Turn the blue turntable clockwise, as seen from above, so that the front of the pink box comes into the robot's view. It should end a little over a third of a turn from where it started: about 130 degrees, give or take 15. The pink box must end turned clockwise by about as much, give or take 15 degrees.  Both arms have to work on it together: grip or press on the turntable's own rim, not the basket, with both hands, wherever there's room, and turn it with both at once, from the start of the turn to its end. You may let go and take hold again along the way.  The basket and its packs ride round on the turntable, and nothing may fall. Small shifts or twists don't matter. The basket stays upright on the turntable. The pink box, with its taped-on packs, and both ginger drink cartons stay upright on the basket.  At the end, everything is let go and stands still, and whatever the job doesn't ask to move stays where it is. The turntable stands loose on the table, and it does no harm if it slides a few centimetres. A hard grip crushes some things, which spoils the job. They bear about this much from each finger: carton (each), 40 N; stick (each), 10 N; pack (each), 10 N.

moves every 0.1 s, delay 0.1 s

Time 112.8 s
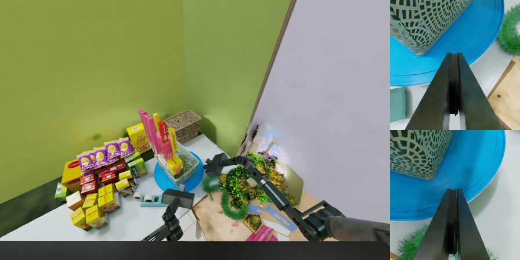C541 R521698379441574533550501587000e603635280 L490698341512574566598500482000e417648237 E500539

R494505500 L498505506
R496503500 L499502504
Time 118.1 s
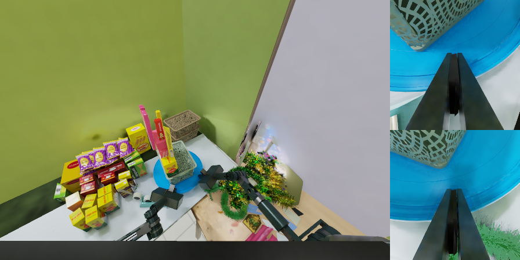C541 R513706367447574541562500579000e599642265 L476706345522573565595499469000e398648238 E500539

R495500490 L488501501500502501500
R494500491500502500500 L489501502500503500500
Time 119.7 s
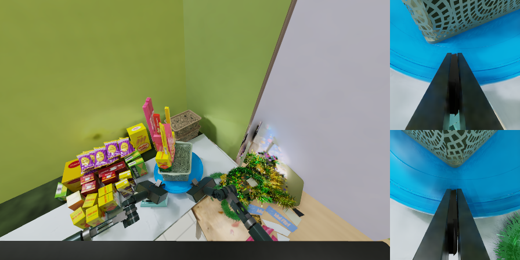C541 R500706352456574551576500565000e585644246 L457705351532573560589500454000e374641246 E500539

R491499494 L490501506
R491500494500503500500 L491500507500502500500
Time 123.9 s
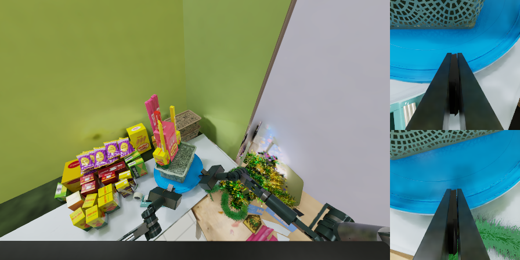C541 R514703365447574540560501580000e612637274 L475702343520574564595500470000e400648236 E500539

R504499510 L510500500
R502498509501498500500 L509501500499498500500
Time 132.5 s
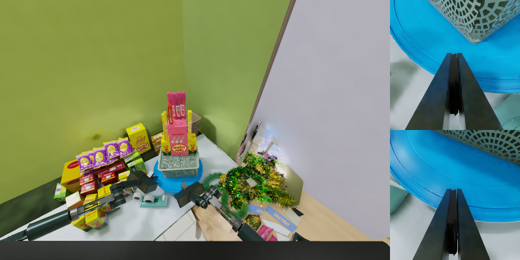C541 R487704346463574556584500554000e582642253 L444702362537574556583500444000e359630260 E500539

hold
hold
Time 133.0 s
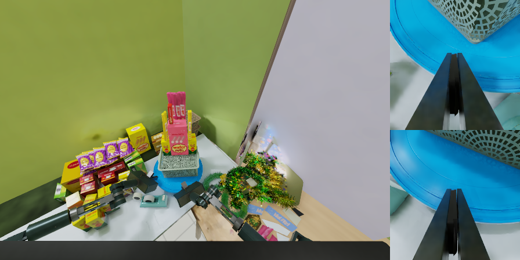C541 R487703346463574557584500554009e582642253 L444702362538574556583500444009e359630260 E500539

R501489493500500500540 L492489497500500501540
R501492495500500500540 L495492497500500500540
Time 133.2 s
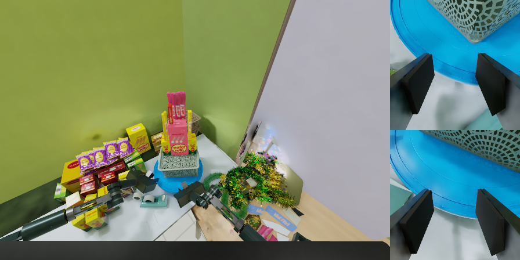C541 R488701345463574557584500554040e583643253 L443700361538574556583500444040e357629260 E500539

R501492495500500500525e508501504 L495492497500500500526
R502490493e510501504 L493490496500500500505
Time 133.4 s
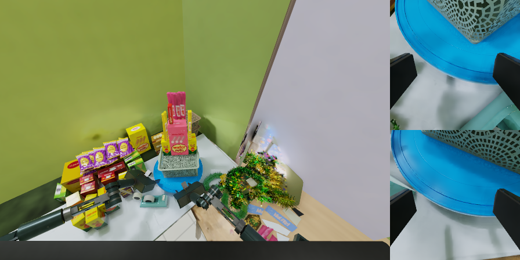C541 R488699343463574556584500554078e584643252 L442698361538574556582501443077e355628259 E500539

R502488493 L494489495
R502488493 L493490495
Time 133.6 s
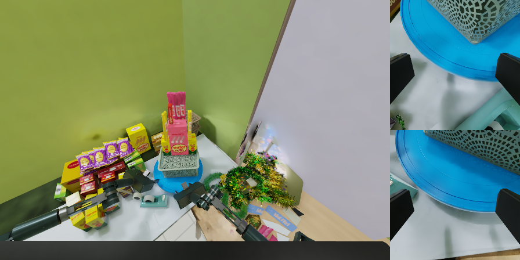C541 R488696342464574557584500554080e586643253 L441695360538574556582501443080e353626259 E500539

R501493496 L496494497
R501493496 L496493497
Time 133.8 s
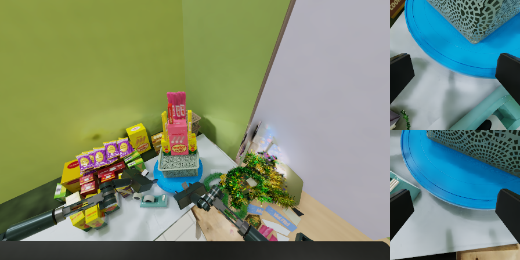C541 R489694341463574557584500554080e587643252 L439693359538574556582501443080e351625258 E500539

R502490494 L495489496
R501488494e507500503 L494488496
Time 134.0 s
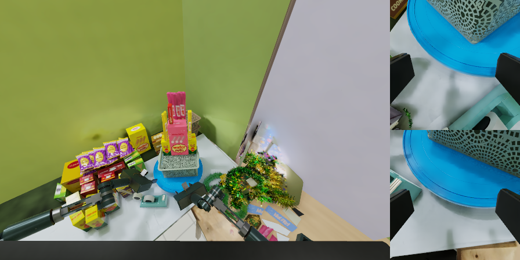C541 R489692340464574557584500554080e587644251 L439692358538574556582500443080e350624258 E500539

R501488493e507500504 L494488496
R501491497 L496493498
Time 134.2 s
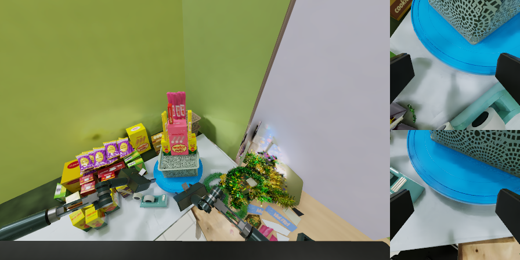C541 R489690338464574556584500554080e588644252 L437689357538574556582500443080e348623258 E500539

R500497499 L499498499
hold
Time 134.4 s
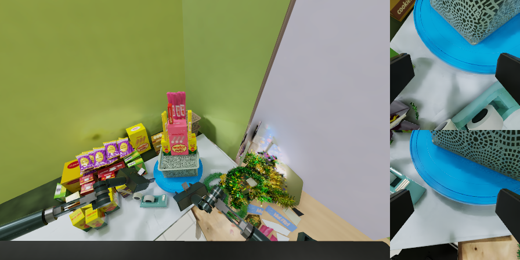C541 R489688337464574557584500554080e589644252 L437688357538574556582500443080e347622257 E500539

hold
hold
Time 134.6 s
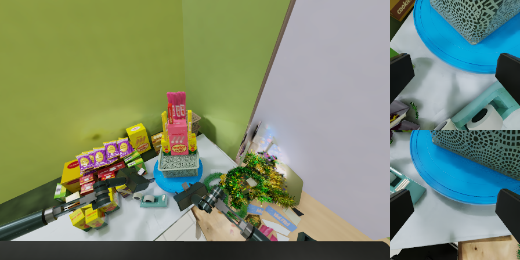C541 R490688337464574557584500554080e589644252 L437688357538574556582500443080e347622257 E500539

hold
hold
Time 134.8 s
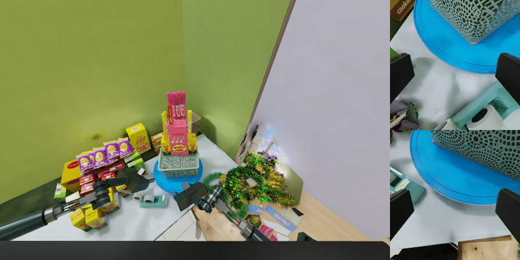C541 R490688337464574557584500554080e589644252 L437688357538574556582500443080e347622257 E500539

hold
hold
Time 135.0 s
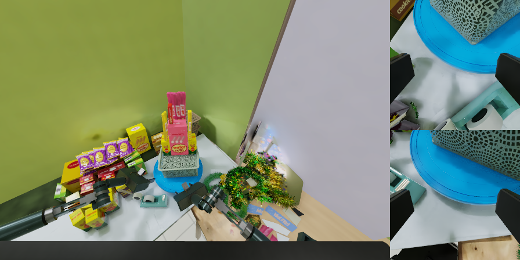C541 R490688337464574557584500554080e589644252 L437688357538574556582500443080e347622257 E500539

hold
hold
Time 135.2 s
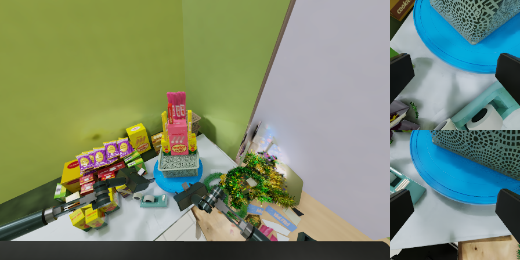C541 R490688337464574557584500554080e589644252 L437688357538574556582500443080e347622257 E500539

hold
hold
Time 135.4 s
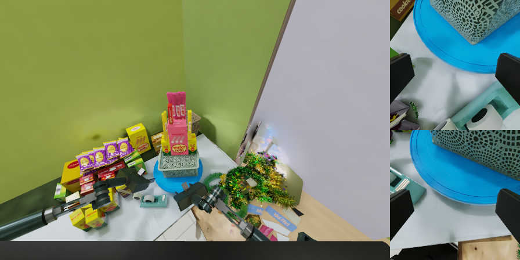C541 R490688337464574557584500554080e589644252 L437688357538574556582500443080e347622257 E500539

hold
hold
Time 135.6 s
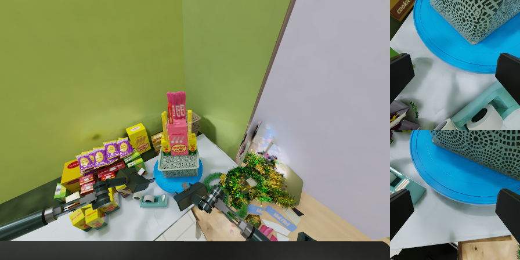C541 R490688337464574557584500554080e589644252 L437688357538574556582500443080e347622257 E500539

done
